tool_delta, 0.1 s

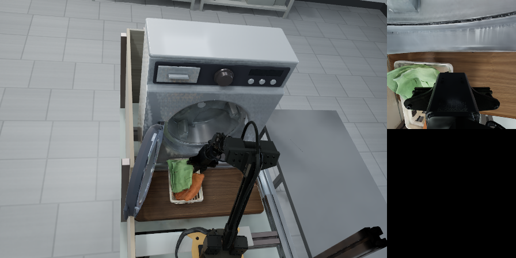R 174 851 516, -22 97 5, 97 22 11, 7. Camera 927, 15 77 62, 98 -19 0

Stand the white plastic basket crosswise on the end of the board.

R499502498500499503493
